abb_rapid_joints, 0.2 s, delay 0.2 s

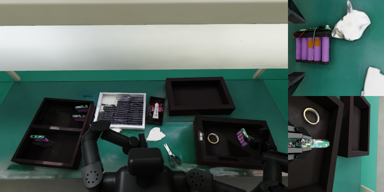R joints -91 -109 107 -73 -69 16 41, 310 -739 221, 70 6 -71, 8 -100 0, 22. L joints -81 22 -122 -118 168 -17 61, 222 2 35, -17 -2 -99, 12 -99 0, 107. Camera -94 1 1337, 57 0 -82, -1 -100 0
T_ROB_R: MoveAbsJ [-90.9,-109.0,107.4,-73.2,-68.6,15.6,40.7], vmax, fine, tool0;
T_ROB_R: g_MoveTo 21.6;
T_ROB_L: MoveAbsJ [-81.1,22.0,-122.3,-118.3,168.3,-17.1,60.9], vmax, fine, tool0;
T_ROB_L: g_MoveTo 106.6;

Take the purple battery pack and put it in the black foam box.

T_ROB_R: MoveAbsJ [-88.1,-106.6,109.9,-70.8,-72.1,11.3,40.0], vmax, fine, tool0;
T_ROB_R: g_MoveTo 4.7;
T_ROB_L: MoveAbsJ [-81.1,21.8,-122.3,-118.2,168.6,-17.2,61.0], vmax, fine, tool0;
